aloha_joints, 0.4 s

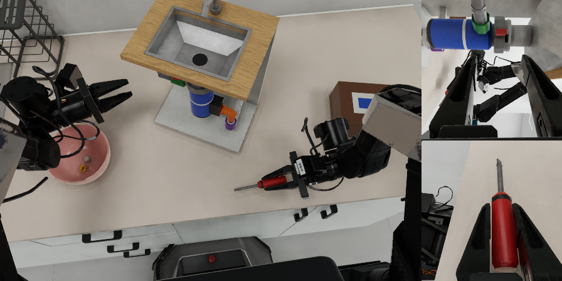R joints 8 135 -30 -29 69 -79, 254 -144 46, -3 95 -33, 99 6 10, 18. L joints -5 134 -58 -72 -67 -85, 452 150 193, 31 -95 -3, 2 -2 100, 37. Camera 54 20 763, 41 -6 -91, -14 -99 0
[-0.088, 2.341, -1.004, -1.252, -1.161, -1.481, 0.35, 0.145, 2.348, -0.528, -0.506, 1.204, -1.372, 0.17]

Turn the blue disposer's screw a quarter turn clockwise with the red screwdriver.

[-0.088, 2.341, -1.004, -1.252, -1.161, -1.481, 0.35, 0.111, 2.044, -0.553, -0.675, 0.989, -1.292, 0.03]
